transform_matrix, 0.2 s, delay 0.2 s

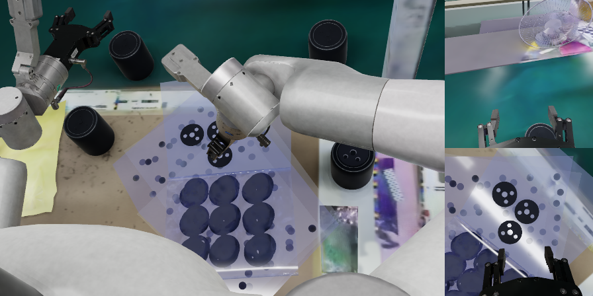R 367 -34 79, 23 26 -94, 77 -64 1, 56. L 560 229 170, 95 -13 -28, -14 -99 -1, 71. Camera 12 -212 856, 39 22 -90, 10 -98 -19
right matrix: 0.597 0.769 0.229 0.367 0.724 -0.639 0.258 -0.034 0.345 0.011 -0.939 0.079; gripper: 0.056
left matrix: 0.274 -0.136 0.952 0.560 -0.043 -0.991 -0.130 0.229 0.961 -0.005 -0.277 0.170; gripper: 0.071

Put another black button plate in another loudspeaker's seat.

right matrix: 0.587 0.778 0.225 0.368 0.732 -0.628 0.265 -0.003 0.347 0.009 -0.938 0.052; gripper: 0.057
